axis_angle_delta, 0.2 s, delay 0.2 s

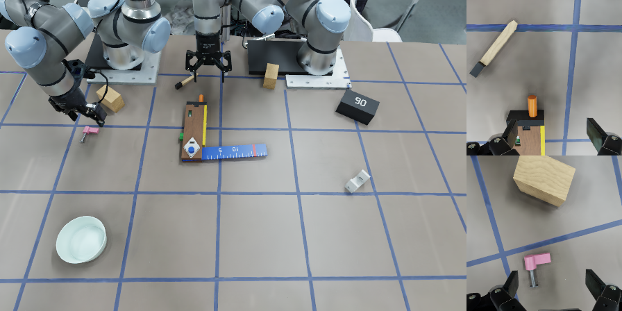R 345 -407 69, -8 3 -100, 25 97 1, 87. L 180 -40 85, 26 1 -97, 0 100 1, 87. Camera 891 -2 803, -51 5 -86, 1 100 5

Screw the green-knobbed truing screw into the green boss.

right position: -9.2 -11.7 -1.4; rotation: -0.09 -0.08 -0.99 8.2; gripper: 8.8
left position: 0.0 0.0 0.0; rotation: 0.87 0.33 -0.36 0.1; gripper: 8.7
